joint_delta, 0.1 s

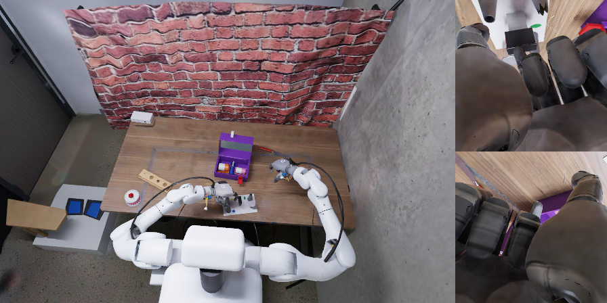R joints -52 -64 -4 -111 -22 14 45, 522 -265 176, 0 0 -100, -98 -20 -1, 49, tips -65 -135 235, -61 -193 236, -28 -144 134, -8 -148 132, 10 -153 129. L joints 45 47 39 -119 41 -18 -25, 380 -39 92, -3 -20 -98, 76 -64 11, 38, tips -69 142 219, -69 189 220, -32 146 135, -10 144 129, 6 152 117. Camera -191 -40 1440, 56 3 -83, 8 -100 2

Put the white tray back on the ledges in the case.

R500500500500500500500503t500500500i500501500 L460488528485567475476503t500500500m500500500r500500500
